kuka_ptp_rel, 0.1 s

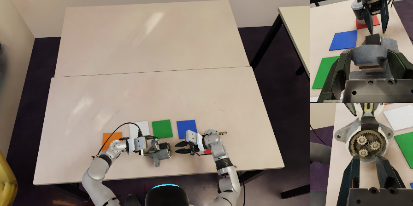R joints -40 -39 19 22 22 18 80, 298 -71 77, 0 91 -42, 98 -8 -19, 22. L joints -75 51 -109 26 -83 -42 -47, 313 21 103, 14 -95 -27, -98 -9 -20, 50. Camera -18 41 1085, 48 -2 -88, -5 -100 0

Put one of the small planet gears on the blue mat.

R: PTP_REL {A1 0.33, A2 0.37, A3 0.10, A4 0.34, A5 -0.82, A6 -4.12, A7 0.18}
L: GRIP(30.4)
